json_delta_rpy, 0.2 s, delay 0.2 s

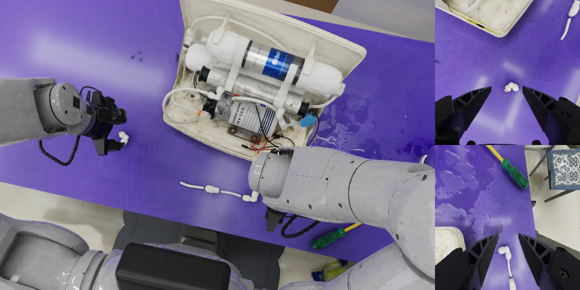R 185 -171 75, -15 -18 -97, -98 15 12, 40. L 283 253 58, 10 -21 -97, -94 -35 -2, 75. Camera 150 -32 945, 16 4 -99, 21 -98 0

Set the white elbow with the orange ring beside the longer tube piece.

{"left": {"position": {"x": -0.1, "y": 0.1, "z": -0.1}, "rotation": {"roll": 0.3, "pitch": 0.2, "yaw": 0.2}}}
